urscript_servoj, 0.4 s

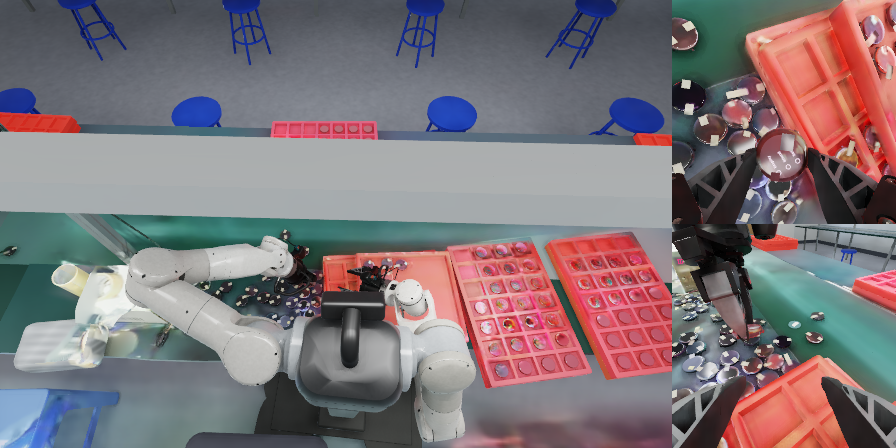R joints -115 -81 84 -131 -20 29 62, 291 5 150, 39 79 -46, 89 -45 -1, 64. L joints 147 30 -120 -126 -131 30 19, 294 134 127, 7 -39 -92, -38 -86 34, 40. Camera -160 24 1283, 51 2 -86, 3 -100 0
servoj([-2.0001, -1.4087, 1.4655, -2.2924, -0.3413, 0.5050, 1.0769]) # right
rq_move(56) # right
servoj([2.5725, 0.5199, -2.1010, -2.2044, -2.2887, 0.5206, 0.3363]) # left
rq_move(132) # left

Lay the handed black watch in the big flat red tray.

servoj([-1.9772, -1.4287, 1.3766, -2.2708, -0.3799, 0.5056, 1.0491]) # right
rq_move(60) # right
servoj([2.6524, 0.7637, -2.2266, -2.1192, -2.5879, 0.4447, 0.4099]) # left
rq_move(182) # left
